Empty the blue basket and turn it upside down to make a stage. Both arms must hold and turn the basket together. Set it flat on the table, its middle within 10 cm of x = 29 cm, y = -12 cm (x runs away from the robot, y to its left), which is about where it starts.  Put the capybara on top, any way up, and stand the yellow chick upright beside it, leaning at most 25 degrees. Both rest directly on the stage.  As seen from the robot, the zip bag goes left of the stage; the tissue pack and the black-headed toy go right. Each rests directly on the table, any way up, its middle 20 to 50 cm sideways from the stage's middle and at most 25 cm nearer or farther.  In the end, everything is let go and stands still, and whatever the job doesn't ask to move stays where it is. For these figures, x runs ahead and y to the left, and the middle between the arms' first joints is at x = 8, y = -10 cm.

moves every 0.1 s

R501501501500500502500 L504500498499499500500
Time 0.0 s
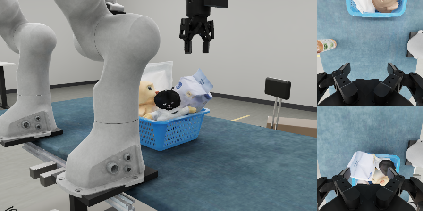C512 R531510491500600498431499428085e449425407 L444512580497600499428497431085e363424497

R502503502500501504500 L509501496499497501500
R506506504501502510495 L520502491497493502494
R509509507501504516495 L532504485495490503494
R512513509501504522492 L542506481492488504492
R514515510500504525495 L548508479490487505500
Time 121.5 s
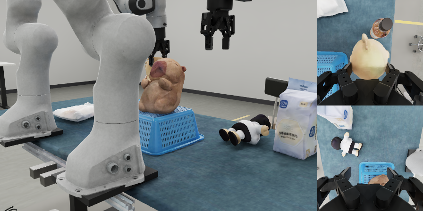C512 R545507481499600500430500428082e447423414 L500523590504599512568488572073e401418528

L494444490
L494458490498502500490
L495475491497502500490
L495487491497502500490
L496493491496502500490
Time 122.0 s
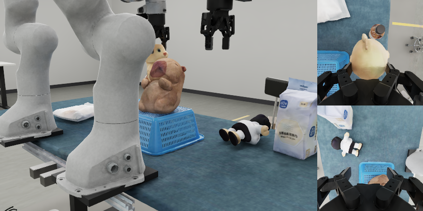C512 R545507481499600500430500428082e447423414 L500512590504599513568487572073e397417523

L495495491496502500490
L496494491496503500490
L496494491496503500490
L496494491497502500490
L496494491497502500490
L496494491497502500490
L496494491497502500490
L496494491497502500490
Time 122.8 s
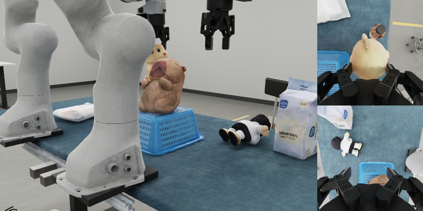C512 R545507481499600500430500428082e447423414 L499512590504599513568488572073e397417523

L496494491497502500490
L497494492497502499490
L498494495
L498496497
L498498499
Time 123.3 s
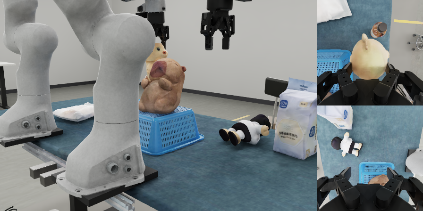C512 R545507481499600500430500428082e447423414 L499510588505599510569489571073e396417522

L498500499
L498500499
L498500499
L498500499
L498500499
L498500500
L498500500
hold
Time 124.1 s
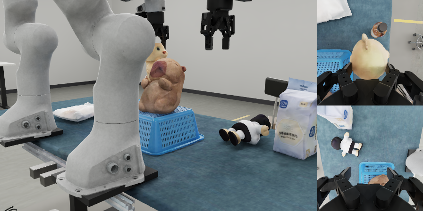C512 R545507481499600500430500428082e447423414 L499510588505599510569490571073e396417522

hold
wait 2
L497501495500501500490
L496501491500503500490
L492501479500506500490
L490500469500509500490
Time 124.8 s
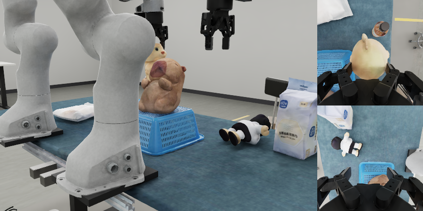C512 R545507481499600500430500428082e447423414 L497511585505600509572490569072e394417520

L487500459501511499490
L484499454501513499490
L482499452501513499490
L481500453501514499490
L481500454501514499490
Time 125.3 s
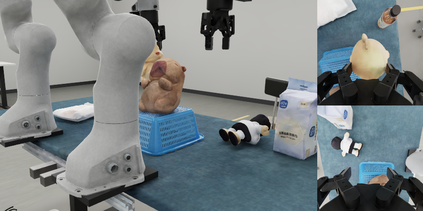C512 R545507481499600500430500428082e447423414 L492511569507600507582491556072e386417511

L480501454501514499490
L480501454501514499490
L480500454501514499490
L481500454501514499490
L481500454501513499490e464513475
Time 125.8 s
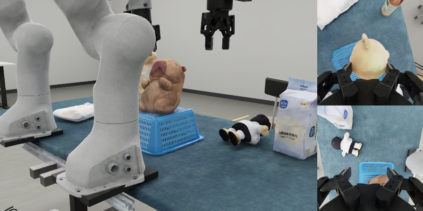C512 R545507481499600500430500428082e447423414 L486511551508600504591491541072e374420503

L481500454501513499490e464514477
L481500456502513499490
L486500469502510499490
L487500472502509498490
L489501475501508499490
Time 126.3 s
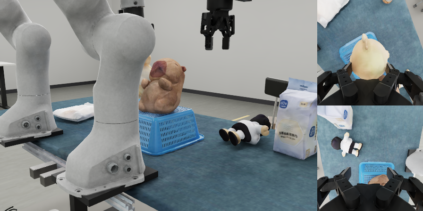C512 R545507481499600500430500428082e447423414 L481511537510599503596490527072e364424497

L490502475501508499490
L493502482501506499490
L495505486501504499490
L496508489501503500490
L497509490501503500490
